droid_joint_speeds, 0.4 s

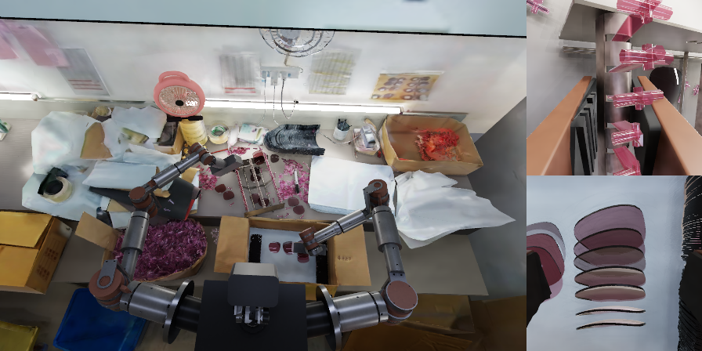R joints -13 74 -18 -115 51 85 121, 305 -232 101, 33 -2 -94, -4 -100 1, 72. L joints 10 72 -7 -50 99 -55 115, 677 138 207, 39 -35 -85, 27 -84 47, 17. Camera -94 -12 1430, 52 0 -86, 4 -100 2

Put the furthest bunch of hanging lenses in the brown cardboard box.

[0.46, -0.05, 0.03, -0.06, 0.56, -0.11, -0.19, 0.00, 0.00, 0.00, 0.00, 0.00, 0.00, 0.00, 0.00, 0.81]
